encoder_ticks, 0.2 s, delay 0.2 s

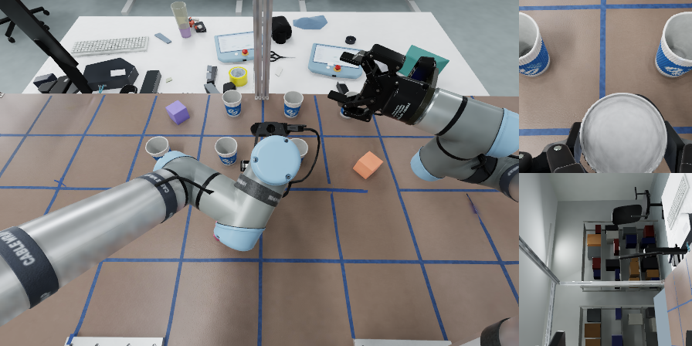R joints 72 -70 108 -222 -12 93, 606 -150 426, 49 87 0, -1 0 -100, 87. L joints -121 -108 -105 -30 105 -27, 539 -20 175, 49 0 -87, 0 -100 0, 62. Camera 201 0 734, 49 0 -87, 1 -100 0
2868,1254,3277,-482,1913,3110,87,671,817,854,1707,3246,1737,62

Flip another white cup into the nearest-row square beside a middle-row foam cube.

2868,1254,3277,-482,1913,3110,88,670,815,853,1714,3250,1737,61
